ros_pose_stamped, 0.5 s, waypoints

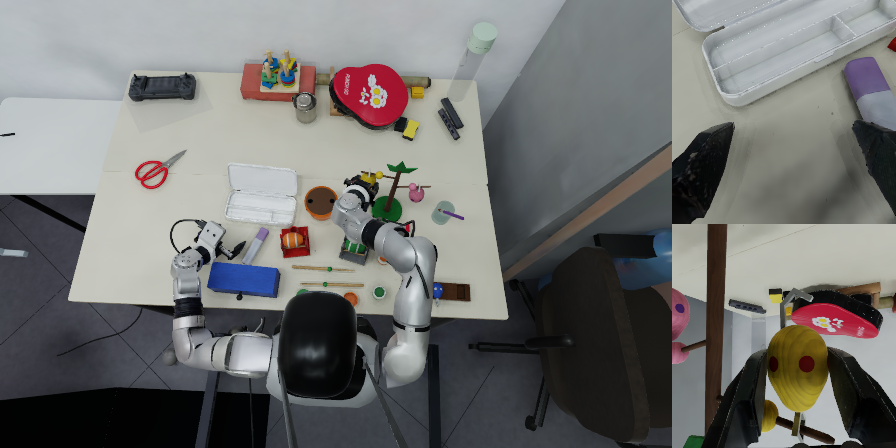R 427 -72 178, 75 -31 -59, 38 92 0, 40. L 312 299 36, 71 -40 -58, -53 -84 -7, 83. Camera -5 -18 1004, 35 2 -94, 6 -100 0
right_pose: {position: {x: 0.4273, y: -0.0720, z: 0.1782}, orientation: {x: 0.173, y: 0.875, z: -0.087, w: 0.444}}
right_gripper: {position: 0.0396}
left_pose: {position: {x: 0.3118, y: 0.2986, z: 0.0355}, orientation: {x: 0.850, y: -0.263, z: 0.445, w: 0.097}}
left_gripper: {position: 0.0826}

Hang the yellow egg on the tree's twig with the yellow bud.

right_pose: {position: {x: 0.4267, y: -0.0716, z: 0.1776}, orientation: {x: 0.173, y: 0.873, z: -0.087, w: 0.447}}
right_gripper: {position: 0.0617}
left_pose: {position: {x: 0.3118, y: 0.2985, z: 0.0356}, orientation: {x: 0.850, y: -0.263, z: 0.445, w: 0.097}}
